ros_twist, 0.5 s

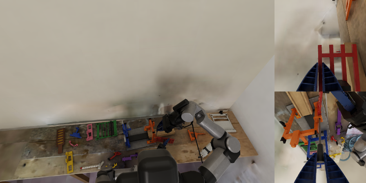R 367 -115 279, 8 51 -85, -99 16 1, 14. L 336 -198 132, 71 -70 0, 0 0 -100, 8. Camera -65 41 1203, 65 -4 -76, -9 -100 -3

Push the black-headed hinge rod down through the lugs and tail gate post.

right_twist: {linear: {x: -0.001, y: 0.001, z: -0.016}, angular: {x: 0.00, y: 0.00, z: 0.00}}
right_gripper: {position: 0.000}
left_twist: {linear: {x: 0.000, y: 0.000, z: 0.000}, angular: {x: 0.00, y: 0.00, z: 0.00}}
left_gripper: {position: 0.000}
